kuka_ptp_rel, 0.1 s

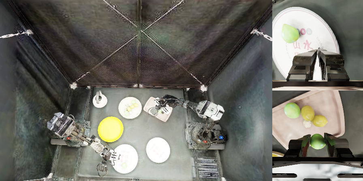R joints -37 8 29 8 53 -81, 188 -182 64, -8 6 -99, -77 -64 2, 34. L joints -28 7 48 4 7 70, -172 143 17, -21 -41 -89, 17 88 -45, 0. Camera -233 1 1252, 45 1 -89, 3 -100 0

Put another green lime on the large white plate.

R: PTP_REL {A1 0.01, A2 0.04, A3 -0.07, A4 0.00, A5 -0.02, A6 0.06}
R: GRIP(0.0)
